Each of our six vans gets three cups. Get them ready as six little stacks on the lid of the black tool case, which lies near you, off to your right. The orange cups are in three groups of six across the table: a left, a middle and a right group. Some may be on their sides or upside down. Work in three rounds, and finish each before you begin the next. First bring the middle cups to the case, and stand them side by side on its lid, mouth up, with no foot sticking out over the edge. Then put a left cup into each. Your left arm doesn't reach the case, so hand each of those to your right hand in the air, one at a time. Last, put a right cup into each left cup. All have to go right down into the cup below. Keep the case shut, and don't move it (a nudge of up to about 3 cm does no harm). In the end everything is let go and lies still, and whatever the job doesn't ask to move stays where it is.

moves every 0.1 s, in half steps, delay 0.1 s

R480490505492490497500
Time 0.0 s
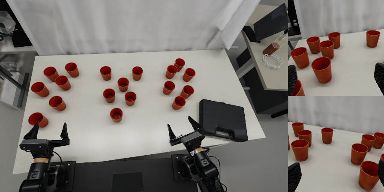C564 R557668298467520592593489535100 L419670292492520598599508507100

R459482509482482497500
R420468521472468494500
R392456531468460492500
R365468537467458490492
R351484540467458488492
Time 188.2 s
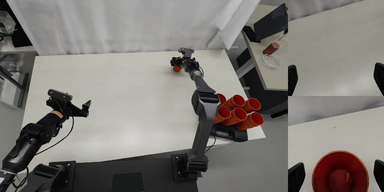C564 R581699412504570571600501493075 L444661319523557579596499473099

R502516496496500500460
R502514496496500500460
R502514496496500500460
R502514496496500500460
R505484484
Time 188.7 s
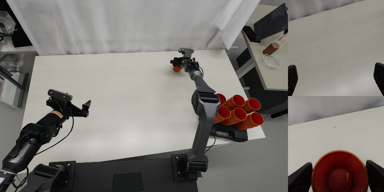C564 R581700412504570571600501493068 L444661319523557579596499473099

R508454472
R536424444496508500490
R567394426500518502490
R594380414504526502490
R607384405506532500490
R601396392506532500490
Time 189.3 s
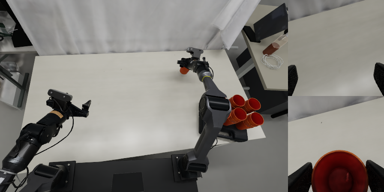C564 R594684397511574567598501482068 L444661319523557579596499473099

R594404384504532500490
R584406377504532500490
R579406373504532500490
R571406366504532498490
R565408362504532498490
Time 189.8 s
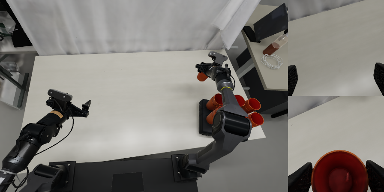C564 R611667372526574563592501461068 L444661319523557579596499473099

R558412358504532498490
R552414357504534498490
R542426356504534498490
R536438356504534498490
R523482397504524498490
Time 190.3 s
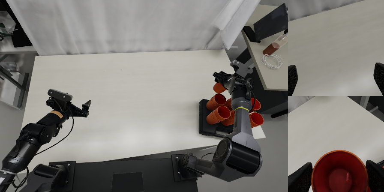C564 R622652343540573556581501441068 L444661319523557579596499473099

R512522439502516498490
R506526474502506498490
R505506492506502496490
R504484500508500497490
R504480502508500497490
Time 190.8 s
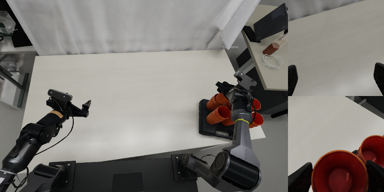C564 R623657335543575551577500436068 L444661319523557579596499473099

R504480500508500497490
R502480500508500497490
R502484502506500496490
R500492502
hold
